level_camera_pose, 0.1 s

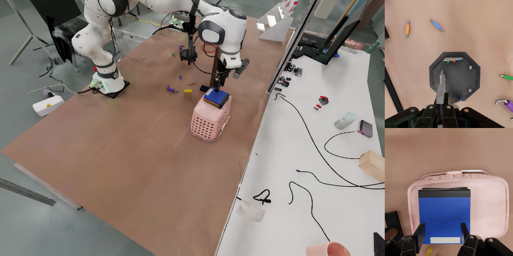R 176 613 703, 0 100 0, -53 0 -85, 56. L 21 632 1230, 5 100 -4, -76 6 65, 6. Camera 871, 5 81 58, 100 -6 0
R544653426500600500447500415056 L505658557505600496424506565006

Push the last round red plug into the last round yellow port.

L505661556507600494426509567000
